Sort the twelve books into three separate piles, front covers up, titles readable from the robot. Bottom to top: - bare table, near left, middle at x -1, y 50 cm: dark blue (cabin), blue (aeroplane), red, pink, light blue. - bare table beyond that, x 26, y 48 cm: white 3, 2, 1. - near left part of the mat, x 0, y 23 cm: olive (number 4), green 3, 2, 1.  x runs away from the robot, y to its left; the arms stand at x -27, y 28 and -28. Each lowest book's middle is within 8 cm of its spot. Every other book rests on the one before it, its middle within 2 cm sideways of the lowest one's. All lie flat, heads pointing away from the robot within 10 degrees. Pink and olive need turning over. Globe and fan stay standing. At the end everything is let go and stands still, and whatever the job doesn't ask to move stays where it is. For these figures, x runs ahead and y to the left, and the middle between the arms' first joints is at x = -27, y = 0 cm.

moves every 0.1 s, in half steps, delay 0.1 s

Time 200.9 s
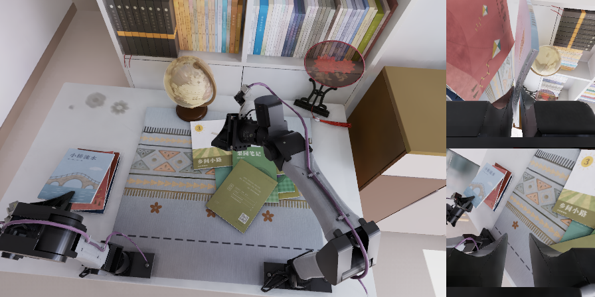C560 R496671358424548543564561547031 L380714332508525596501403525007

R500508502
R500506500
R500504500
hold
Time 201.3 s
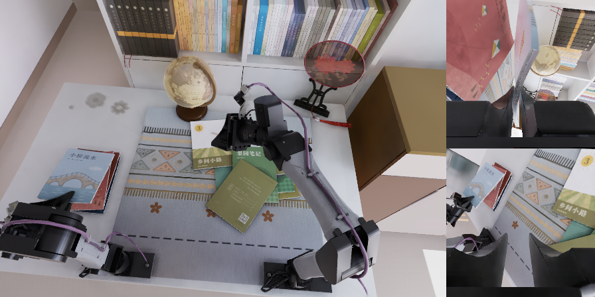C560 R496672358424548543564561546031 L380714332508525596501403525007

hold
R511504492502498486495 L502528500
R523504483507498471495 L502552500500500502493
R533500483513496460492 L510562500
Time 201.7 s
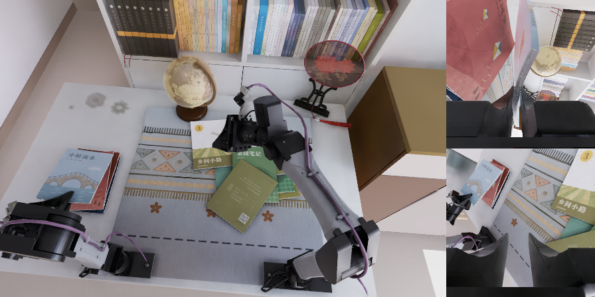C560 R498674356427555541568558545026 L378716333507525597505403524007

R540492488518496454495 L521562497497500491493
R549492488518496450492 L519544497495500493514
R553496488517498448495 L515536494493500495505
R559500483513498447492 L513538494480500499510
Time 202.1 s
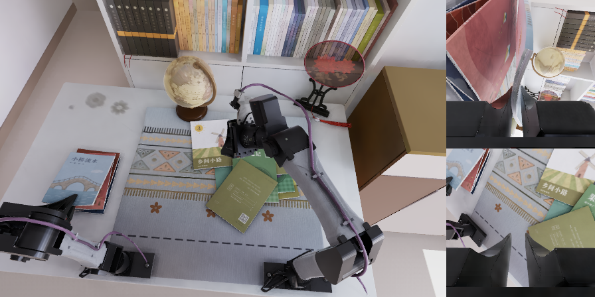C560 R504673350441570540578538549017 L379722333508524597501403524016

R564502480509498447495 L513542496469500501500
R567500473504498448493 L509550495457500505508
R568498467502498450500 L507552495448502508505
R568498458496496453491 L505546497444502509509
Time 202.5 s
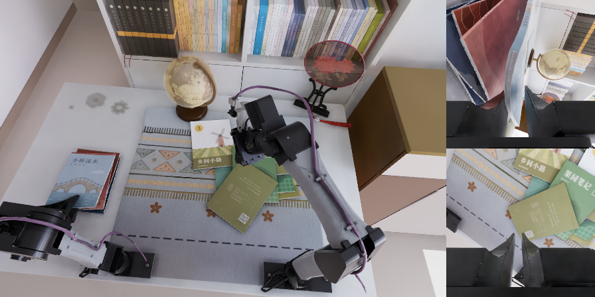C560 R514673343461585536585517550006 L381727332508535593498407536023

R567498452493496454495 L496540497443502513507
R545498471497498467500 L490530496455500513500
R523496494503500482500 L487526482464498512500
R512498504504500490500 L487526467468498511500
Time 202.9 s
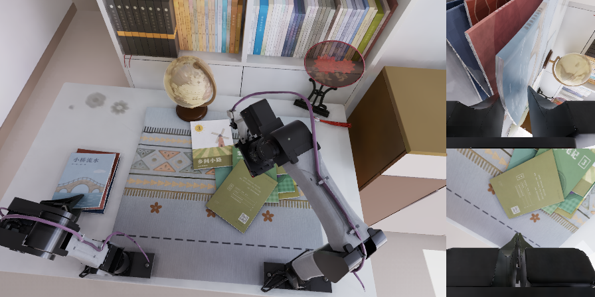C560 R521673336476592532585504552000 L382730333510551585499414552030

R510500502 L488524460474500512500
R506500499 L485520455479500517500
R504498499 L483518453483502517500
R504498501 L485516453485504518500
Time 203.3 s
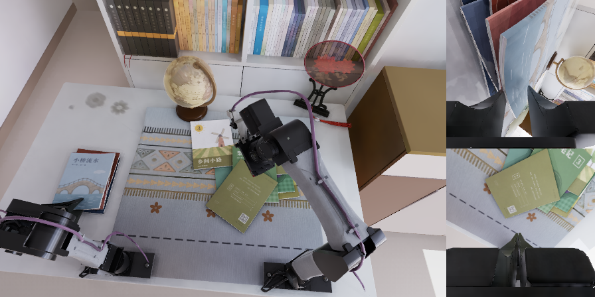C560 R522673336479592532586502552000 L382731328509556583496417556030

L486496451483506517500
L488476447481508517500
L486454451480508521508
L483448457482508525508
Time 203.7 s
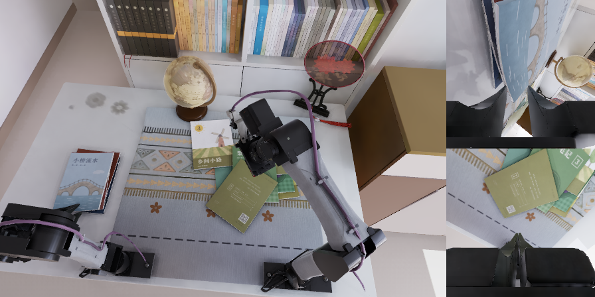C560 R522673336479592532585501552000 L381725322510557581494419558033

L486452463482508523500
L491476470483508517500
L494484475479508515500
L498486475478508513500
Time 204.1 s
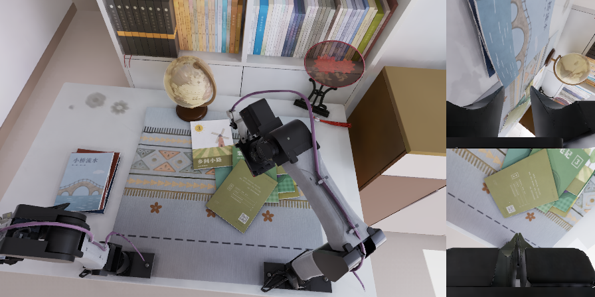C560 R522673336479592532585501552000 L380716320508559580498419559037

L498484475478506513500
L498486477480506513500
L500492478480506511500
L500496478480506511500
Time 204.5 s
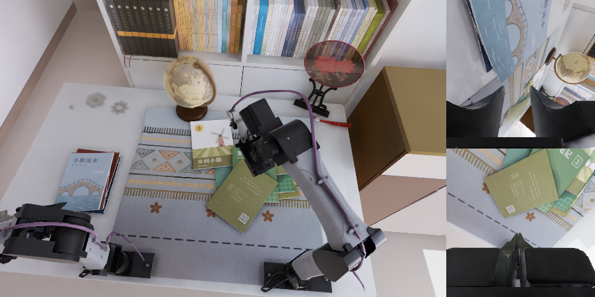C560 R522673336479592532585501552000 L379712319508561578499421562037

L498496477480506511500
L500496478480504511500
L499494480482504511500
L501500480482504509500
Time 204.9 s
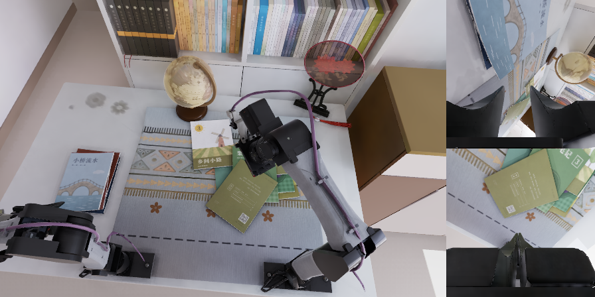C560 R522673336479592532585501552000 L379709318507563577500423563037

L499504482485504508500
L501510482485504508500
L501510482485504508500
L501512482485504508500
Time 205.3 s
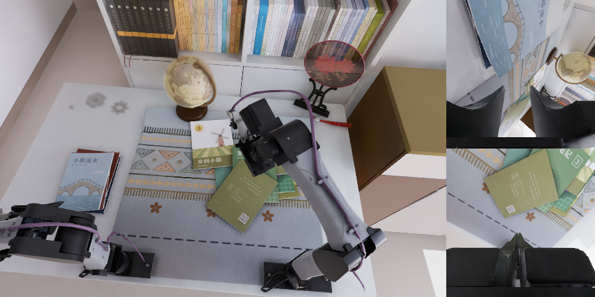C560 R522673336479592532585501552000 L379709318507564577501423564037

L501512482485504508500
L501510484487504506500
L500506488489504504500
L499504492493502503500
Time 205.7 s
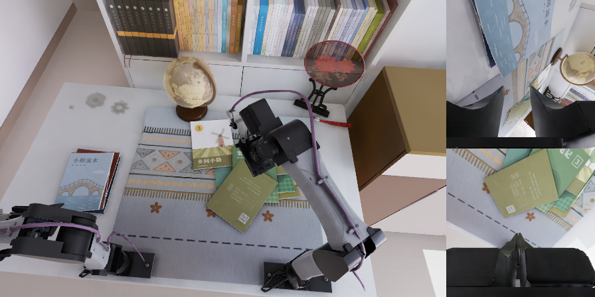C560 R522673336479592532585501552000 L379710316507568573503426568037

L501504496
hold
hold
hold
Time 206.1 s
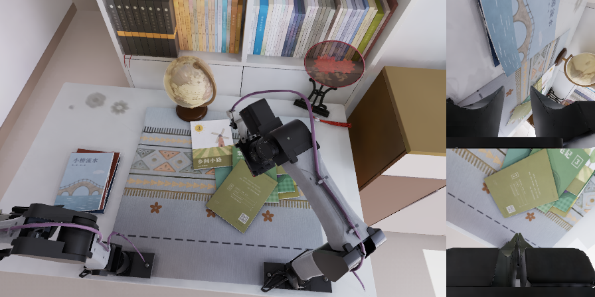C560 R522673336479592532585501552000 L379710315506569572505428569037

L525500520500510500505
L548502540498520500505
L570504556496528497500
L558510540497518493500
L562512532493516491500
